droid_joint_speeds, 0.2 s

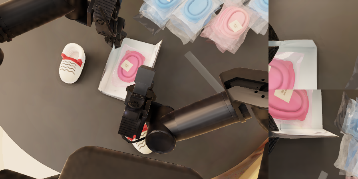R joints -84 -9 133 -123 -112 -47 -90, 349 23 83, 64 -4 -77, -4 -100 1, 9. L joints -72 42 -80 -83 152 48 77, 451 181 84, 0 0 -100, 0 -100 0, 9. Camera 164 12 824, 18 6 -98, 30 -95 0

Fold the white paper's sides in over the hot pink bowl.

[0.04, 0.17, -0.10, 0.17, -0.12, 0.03, 0.00, 1.00, 0.00, -0.14, -0.02, -0.02, 0.03, -0.14, 0.08, 1.00]
